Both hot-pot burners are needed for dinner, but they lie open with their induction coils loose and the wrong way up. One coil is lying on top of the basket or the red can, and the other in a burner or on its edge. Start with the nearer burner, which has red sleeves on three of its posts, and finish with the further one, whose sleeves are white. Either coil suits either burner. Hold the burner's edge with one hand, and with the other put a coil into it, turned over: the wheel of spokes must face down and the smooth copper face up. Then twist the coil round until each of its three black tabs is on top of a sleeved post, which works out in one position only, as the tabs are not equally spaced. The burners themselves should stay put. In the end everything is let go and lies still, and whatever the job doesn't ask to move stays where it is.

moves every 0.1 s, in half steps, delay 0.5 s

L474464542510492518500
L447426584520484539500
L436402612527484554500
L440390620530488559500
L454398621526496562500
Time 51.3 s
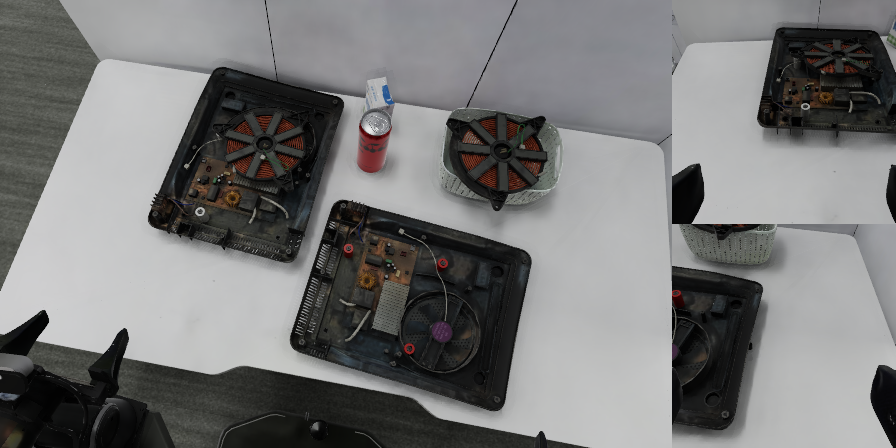C571 R578651240523550584597488481100 L425651274518549585598500479100

L462404621525500564500
L478414627521508565495
L491422630519512566495
L508438633517520564500
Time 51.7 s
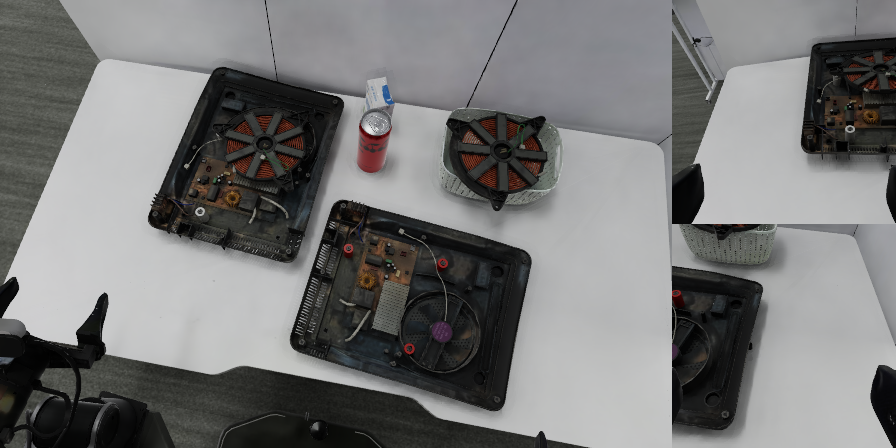C571 R578651240523550584597488481100 L417640288500544590596525488100

L518450635515524564500
L535468636512532561500
L542482634509536559500
L556506630507542558500
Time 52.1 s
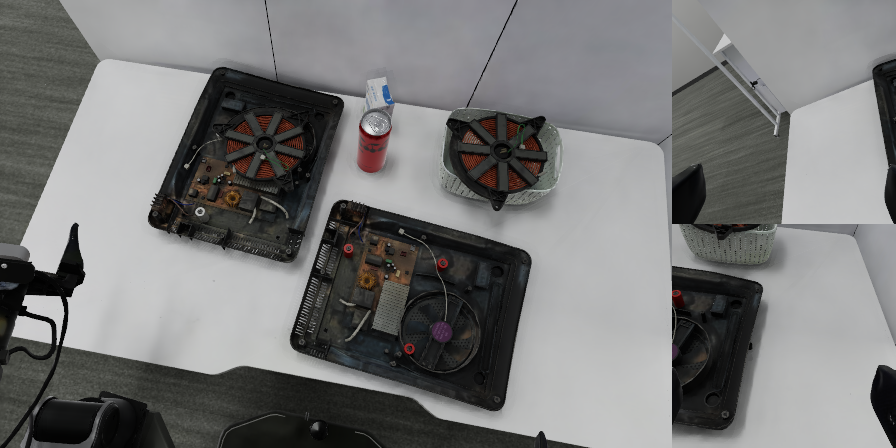C571 R578651240523550584597488481100 L411628308488533594580559490095

L563522626506546554500
L572548618502552551500
L577564611501556549500
L584588596496562544495
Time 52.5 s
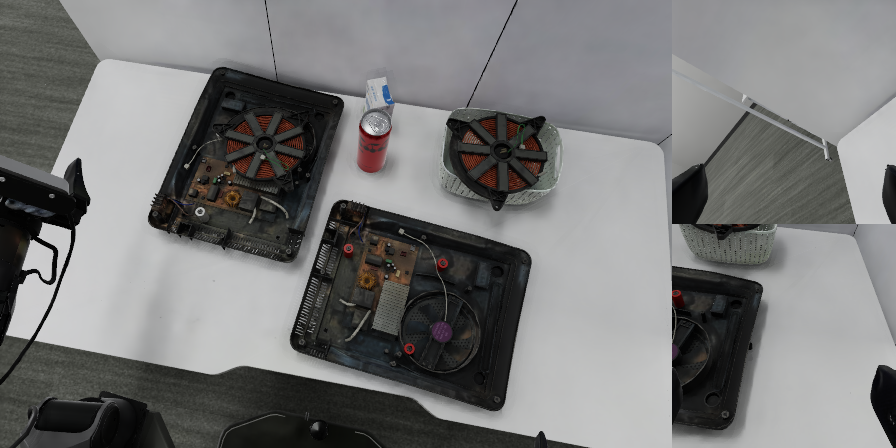C571 R578651240523550584597488481100 L415624330493525597553583482095

L585604583493564538495
L585622561490566531500
L584634545489568527500
L581648519486572521500
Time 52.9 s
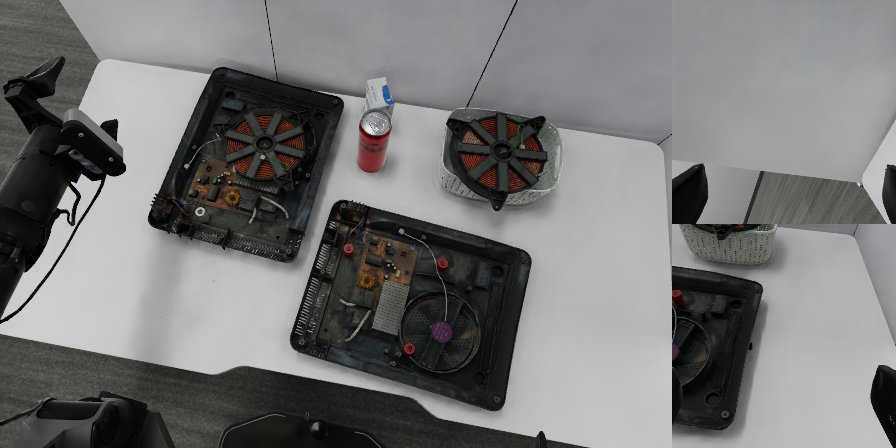C571 R578651240523550584597488481100 L426633350512527595518594471095

L578656501483574516500
L566658483480570512500
L553656471480566510500
L530600478487542507500
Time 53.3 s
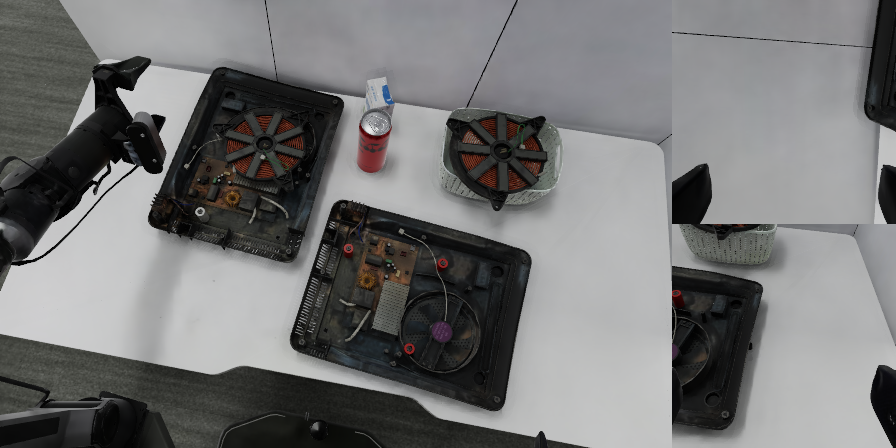C571 R578651240523550584597488481100 L438651361536537586491593464091

L514546489494522501500
L504506501500506498500
L501494506
L499496506
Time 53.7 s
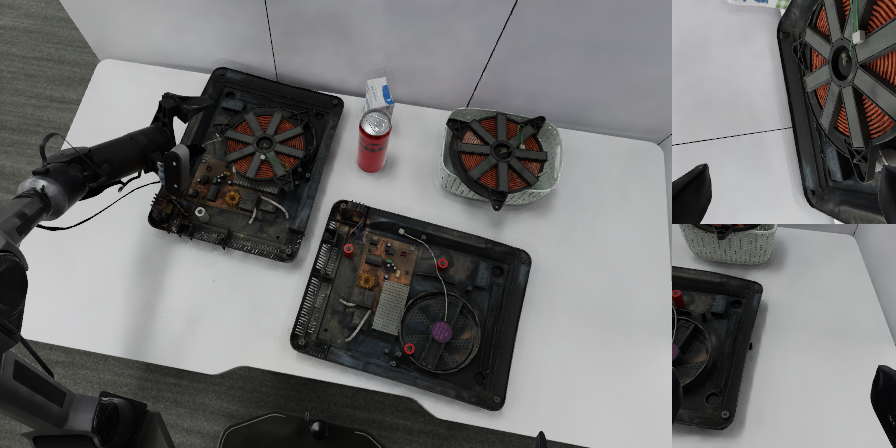C571 R578651240523550584597488481100 L451682360564552556465585462091

L499496504
L499496504
hold
hold
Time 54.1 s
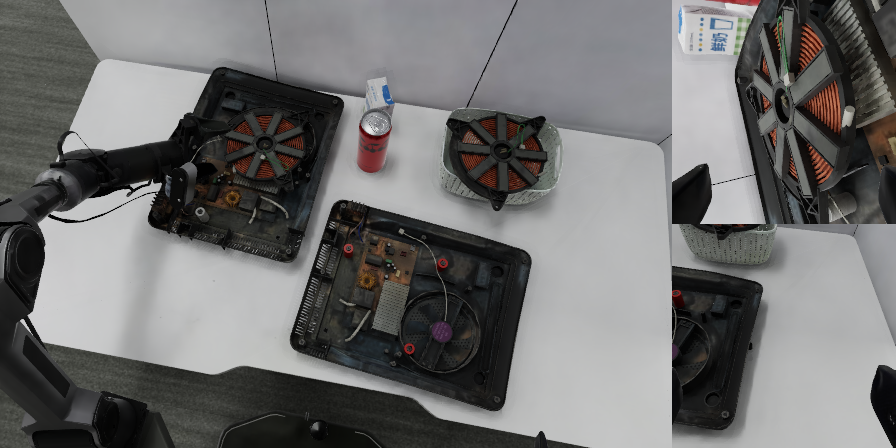C571 R578651240523550584597488481100 L453688357569554549460584462091

hold
hold
L510512510
L522524520
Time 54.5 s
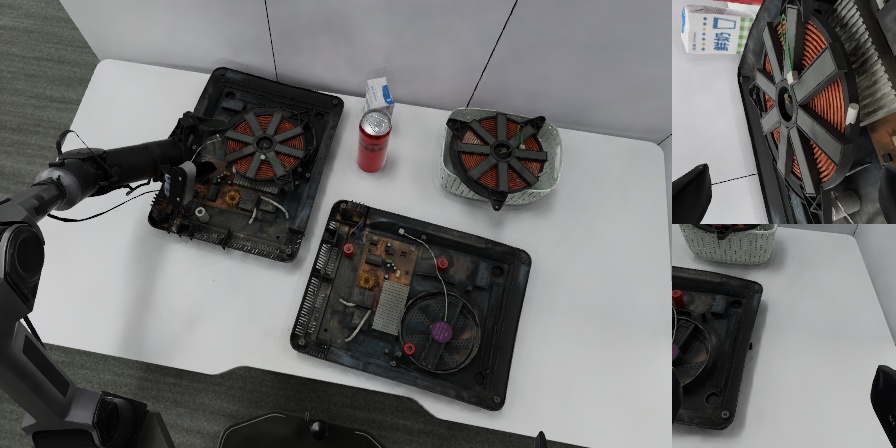C571 R578651240523550584597488481100 L453687358569554549461584463091

L530532527
L538534527498498502500
L531524523501498504500
L526514517
L514498509502500502482
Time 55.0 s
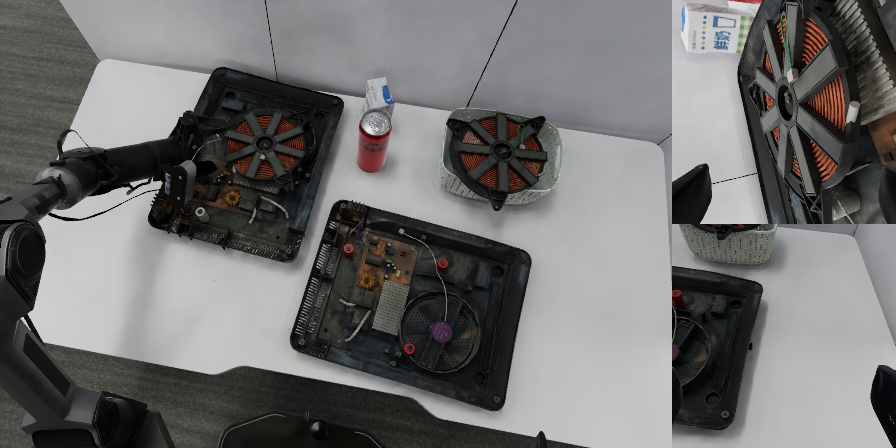C571 R578651240523550584597488481100 L453688359569553549461584463091

L505486507504500501482
L501480504504500499473
L500474502504500497481
L498466502504500497472
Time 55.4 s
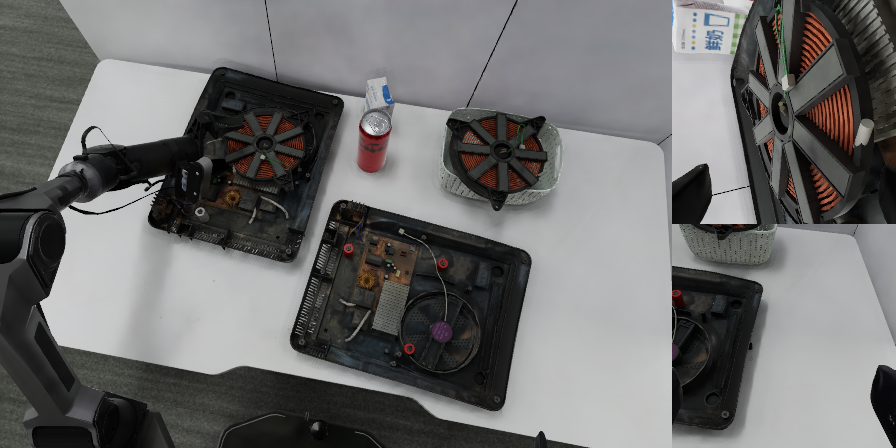C571 R578651240523550584597488481100 L458693363570553548462584462091

L500460502506500497480
L503454506506500497472
L507454507506500497481
L509452506506500499478
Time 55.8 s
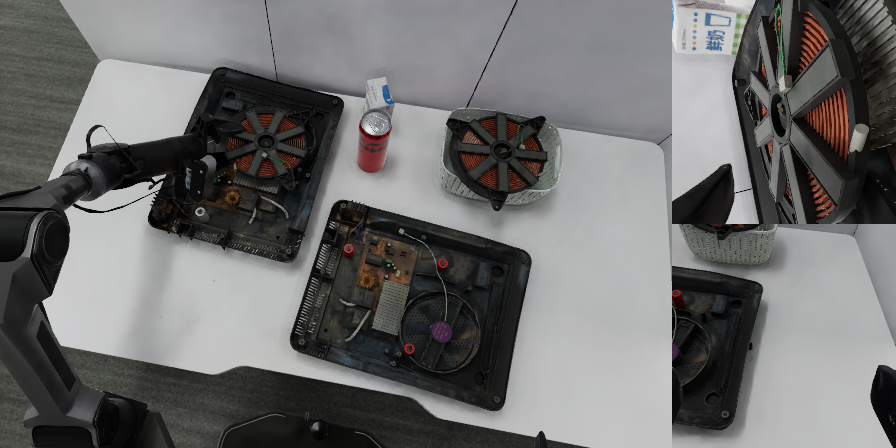C571 R578651240523550584597488481100 L459693363570553548462584462056

L511452506506502499486
R498500502 L507452505504502499484
R497498505498498502500 L507456503504502499484
R494498513497496505500 L508436500506498497485
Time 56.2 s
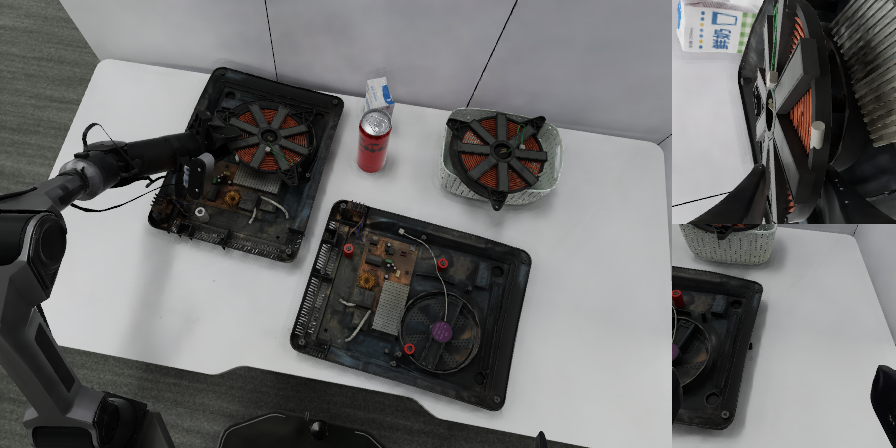C571 R578651240523550584597488481100 L459690363570553549463585462024

R490496520493496507500 L508418500509496492490
R488492525494496509493 L533390492504490477490
R485488527496494511493 L554372483497486464490
R487484529498496511493 L585356465485482444490
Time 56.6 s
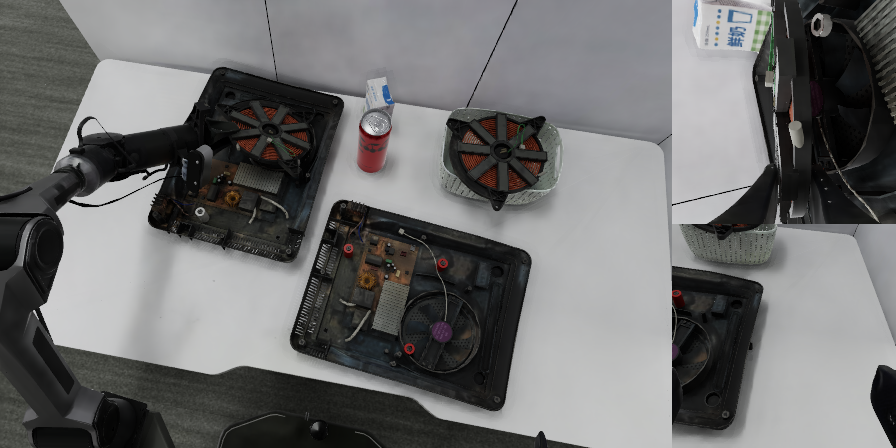C571 R578652240523550584597488481100 L459685365570552549463585463015

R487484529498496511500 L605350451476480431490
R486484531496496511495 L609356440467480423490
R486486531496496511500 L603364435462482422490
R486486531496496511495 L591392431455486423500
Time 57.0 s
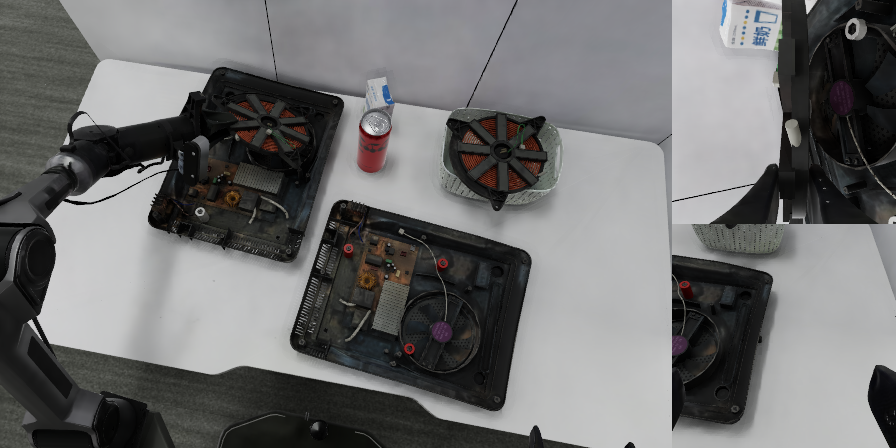C571 R577653242519556581598490484095 L461677364571548552468587462014

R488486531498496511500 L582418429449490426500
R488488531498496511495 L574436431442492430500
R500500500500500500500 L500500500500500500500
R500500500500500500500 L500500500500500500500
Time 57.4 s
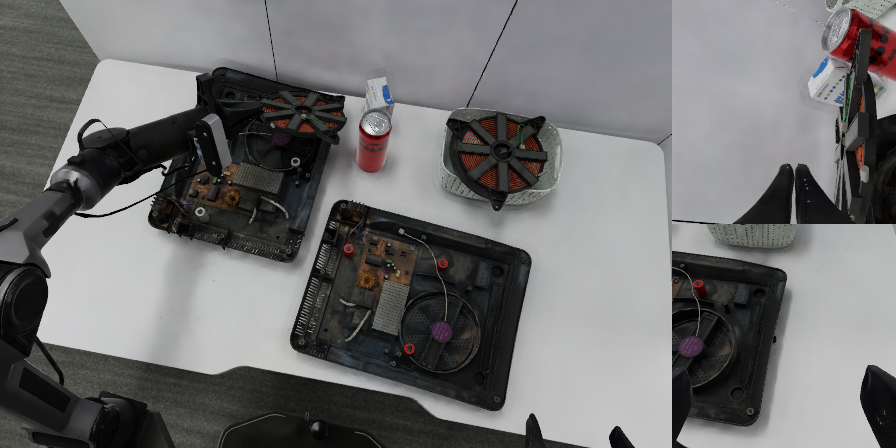C571 R574652246513561578599496487087 L479652356579526556510584447000

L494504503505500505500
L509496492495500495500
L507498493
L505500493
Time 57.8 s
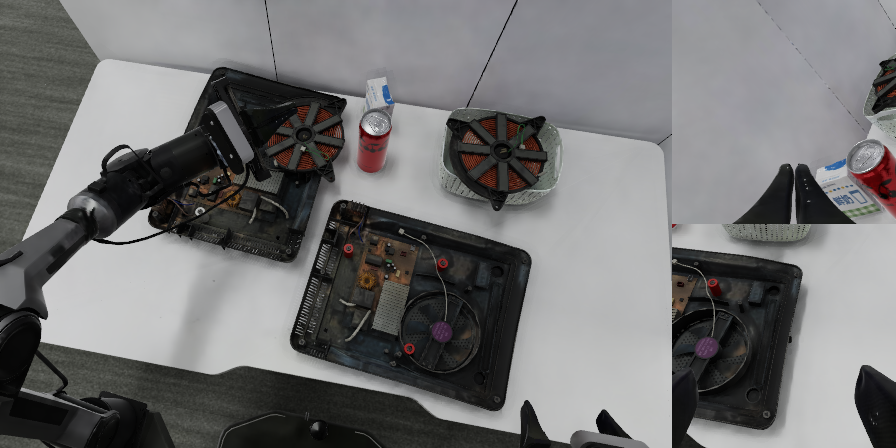C571 R572652250508564577599500489081 L491641347583511555537561430000

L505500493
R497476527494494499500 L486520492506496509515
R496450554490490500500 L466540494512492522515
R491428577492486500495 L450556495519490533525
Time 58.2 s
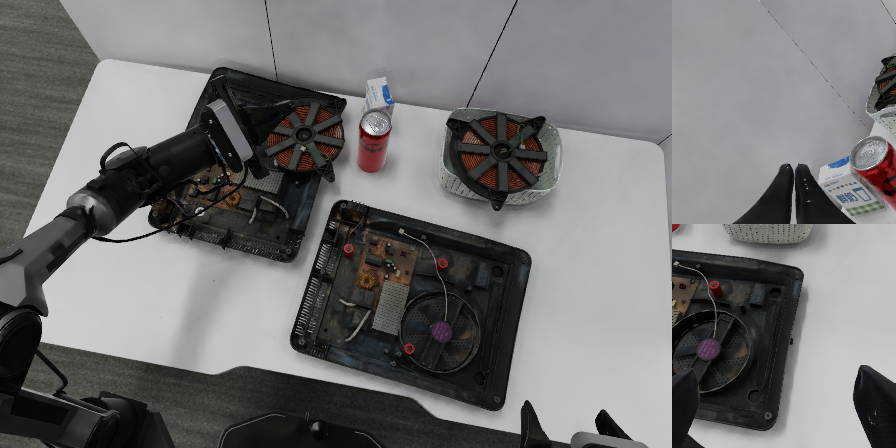C571 R572652249509563577599500489081 L489642349582513555535565433000

R487422588494484499495 L442562497521488537516
R481426600496484499494 L436564496520488539523
R480432606498486498500 L435564492520490539516
R477442612498486498500 L437562488518492541523
R472450616498484498500 L438562486518492541516
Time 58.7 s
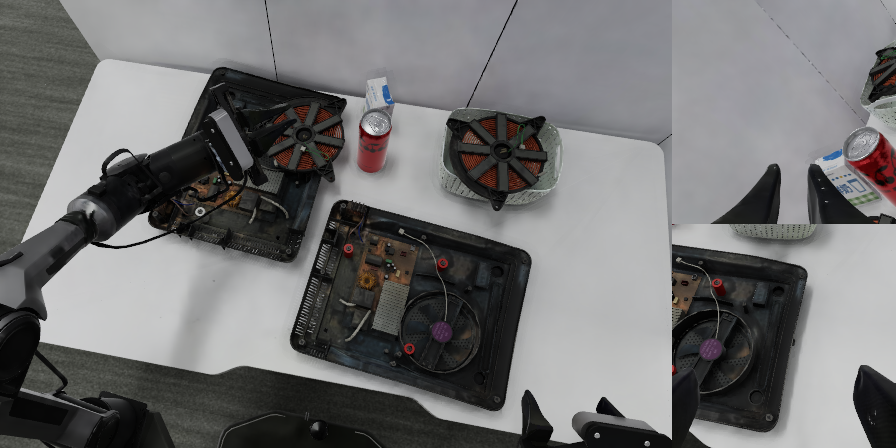C571 R572647255505569572600500493079 L486647347581516557530571436021

R464462621497484496495 L437564482518494541523
R457470625497484496495 L437564480516496542516
R447482626498484498494 L441560477514498542521
R445492627500484498500 L446556474514498540514
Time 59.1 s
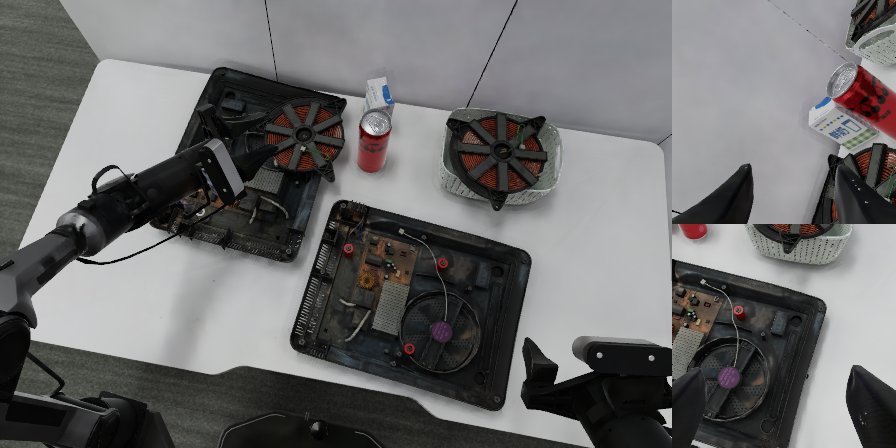C571 R568638272498573569600500502073 L477657346574526562517582445051

R439504628500484498500 L462538483509498527507
R433510627499484496500 L476520490505498515500
R424524625499484496495 L487506498502498508500
R420534622499484496495 L490504500
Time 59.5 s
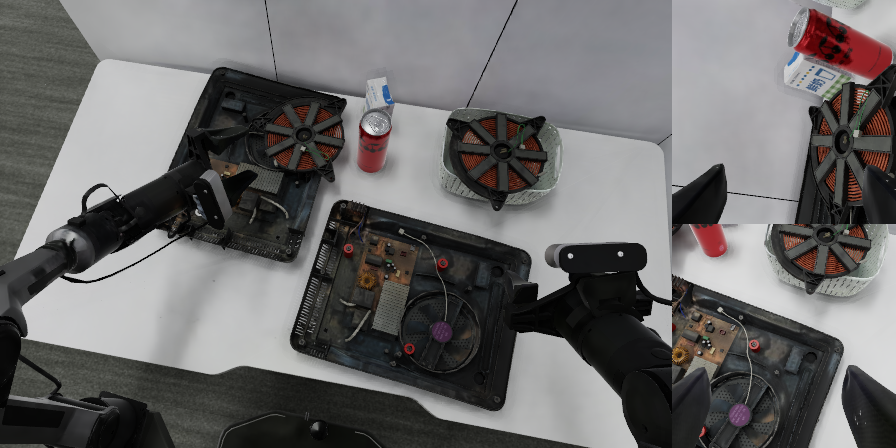C571 R563635289494576564599499511068 L469666342568534565502588452077

R414546614499484496494 L492504500
R410556611497484496500 L492504500
R404568602497484496500 L494504499
R401576597500484498500 L496504499
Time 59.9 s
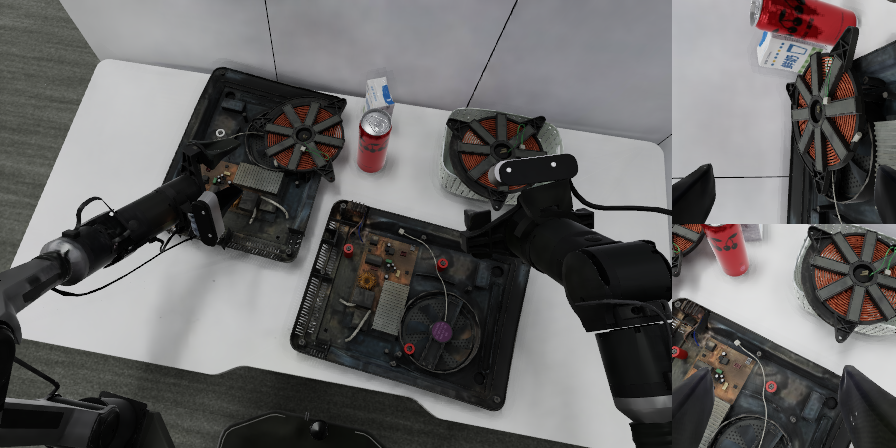C571 R552639310489580559598499520064 L465671340563539567491590456087

R396588585500484498494 L498502498
R395594579500484498494
R393604568499484496495
R391610558499484496500
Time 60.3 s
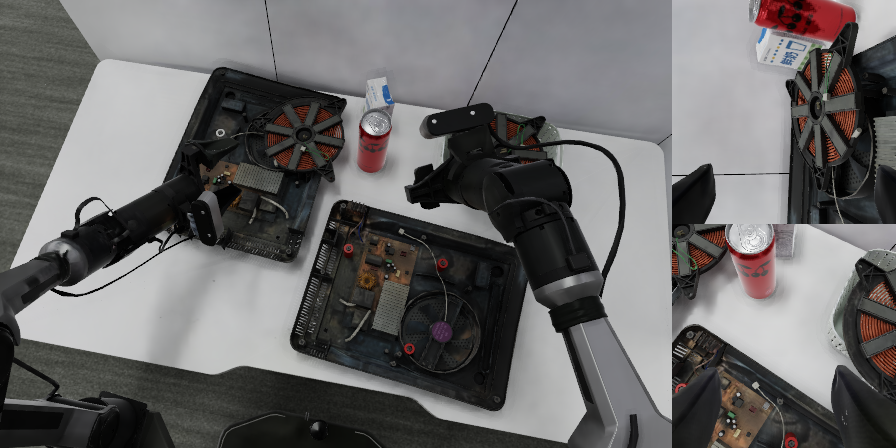C571 R538650329485583554595498530058 L464671340562540567490589456087

R391610546502484498500
R391606536502484498500
R427560524504490499500
R464516515506496501500
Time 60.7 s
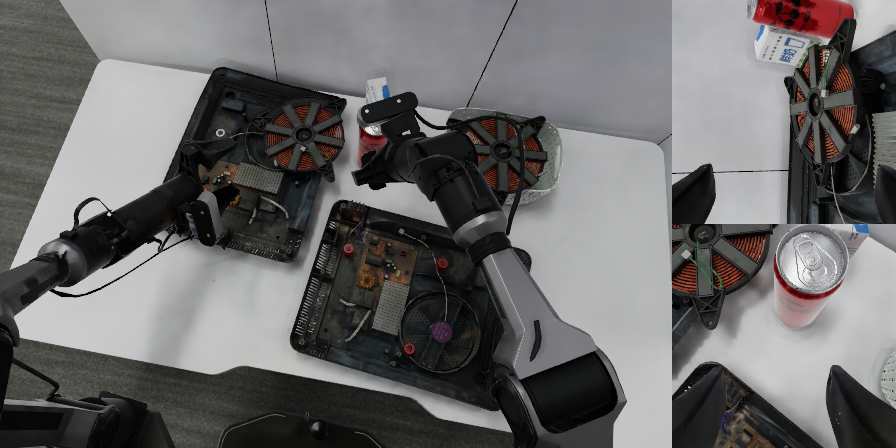C571 R519672343482586547591498540051 L463671340562540568490589456087

R492482510509500502500
R500470512509502502500
R500472512509502502500
R502472510507502503500
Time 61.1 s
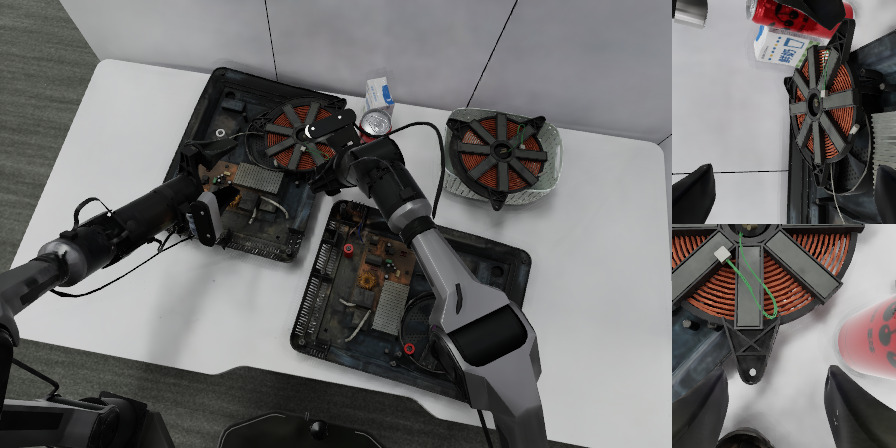C571 R502694348480589542587497549050 L464671340562540567489589457087

R502474510507500503500
R500480508
R499488506
R501494504
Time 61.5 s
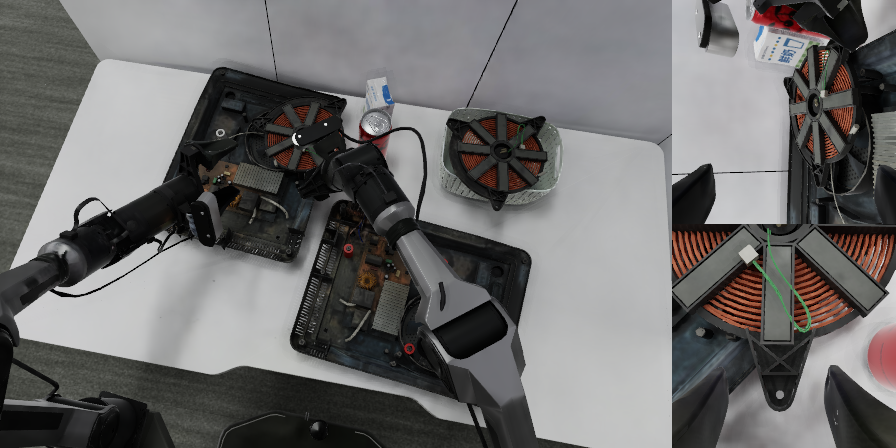C571 R500695348480588542587496550050 L464671340562540567489589457087

hold
hold
hold
hold
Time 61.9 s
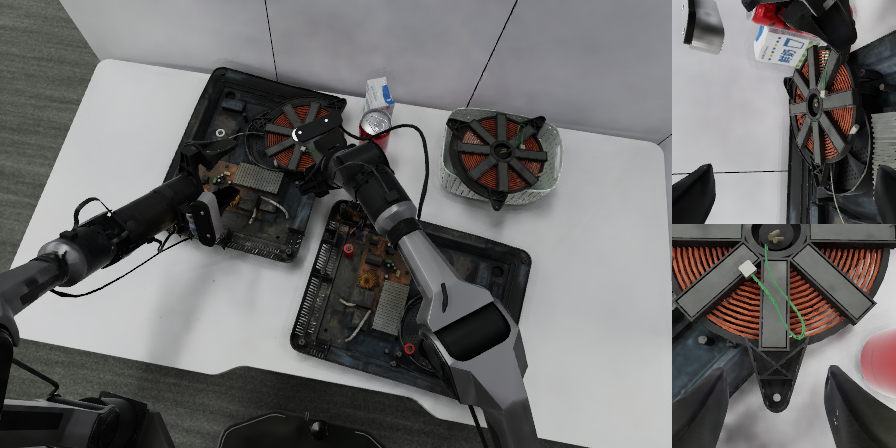C571 R500692349479587545587496549050 L464671340562540567489589456087

hold
R498514500500500500493
R496524501502500502493
R498536498500500502493
